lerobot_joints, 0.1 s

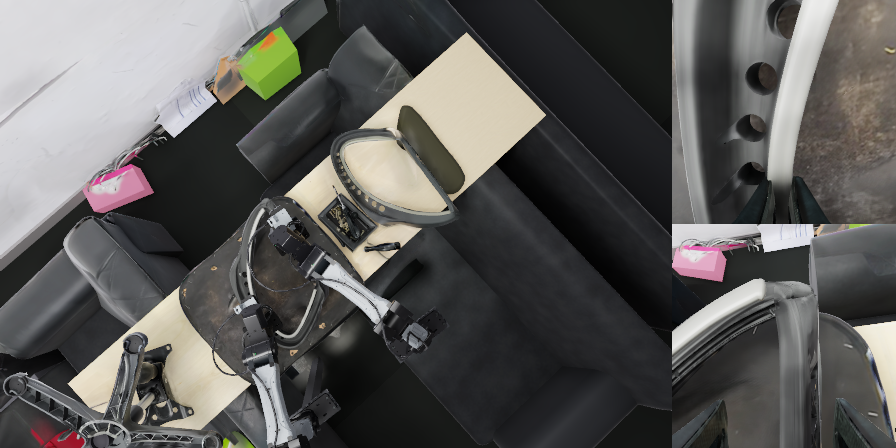R joints 17 122 114 -40 5 16, 551 -83 187, 66 10 -74, 1 -99 -12, 51. L joints -18 97 77 -52 -5 -15, 364 130 121, 31 -1 -95, -3 -100 1, 10. Camera 373 -160 1466, 6 -5 -100, -60 -80 0
{"right_j1.pos": 16.7, "right_j2.pos": 121.8, "right_j3.pos": 113.9, "right_j4.pos": -40.4, "right_j5.pos": 5.2, "right_j6.pos": 16.5, "right_grip.pos": 52, "left_j1.pos": -17.5, "left_j2.pos": 97.3, "left_j3.pos": 77.1, "left_j4.pos": -52.3, "left_j5.pos": -4.6, "left_j6.pos": -15.1, "left_grip.pos": 10}

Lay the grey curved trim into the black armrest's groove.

{"right_j1.pos": 16.7, "right_j2.pos": 121.8, "right_j3.pos": 113.9, "right_j4.pos": -40.4, "right_j5.pos": 5.2, "right_j6.pos": 16.5, "right_grip.pos": 51, "left_j1.pos": -17.7, "left_j2.pos": 99.7, "left_j3.pos": 77.5, "left_j4.pos": -52.5, "left_j5.pos": -5.0, "left_j6.pos": -15.2, "left_grip.pos": 0}
